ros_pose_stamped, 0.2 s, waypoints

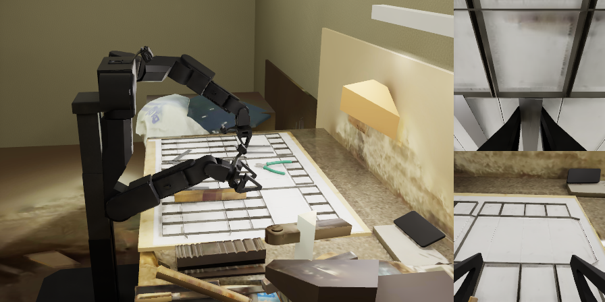R 442 -240 108, 93 -3 -37, -2 -100 2, 100. L 516 384 14, 10 0 -99, 2 100 0, 21. Camera 129 -1758 781, 13 93 -34, 99 -14 0
right_pose: {position: {x: 0.4415, y: -0.2404, z: 0.1084}, orientation: {x: 0.827, y: -0.004, z: 0.562, w: 0.014}}
right_gripper: {position: 0.0995}
left_pose: {position: {x: 0.5156, y: 0.3845, z: 0.0140}, orientation: {x: 0.009, y: 0.999, z: 0.000, w: 0.050}}
left_gripper: {position: 0.0208}

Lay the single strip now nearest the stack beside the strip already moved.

right_gripper: {position: 0.0994}
left_gripper: {position: 0.0438}
